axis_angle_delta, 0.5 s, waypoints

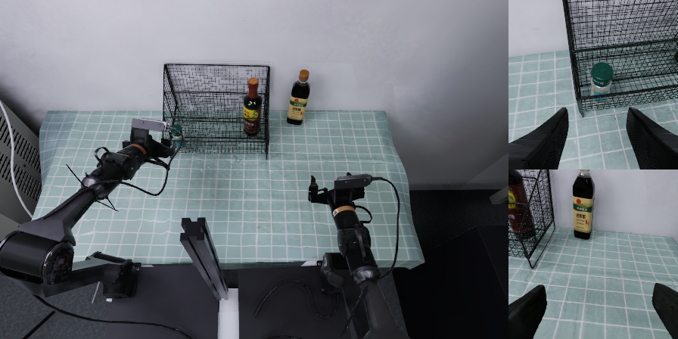R 234 -294 178, 92 1 -38, 5 -99 9, 98. L 356 209 197, 76 -15 -64, -19 -98 1, 52. Camera -177 -48 937, 50 -3 -86, -2 -100 2

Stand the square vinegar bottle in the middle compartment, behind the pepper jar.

right position: 13.9 1.2 3.1; rotation: 0.09 -0.62 0.78 8.5; gripper: 8.8
left position: -12.1 7.0 2.5; rotation: 0.03 -0.92 0.38 18.0; gripper: 5.3
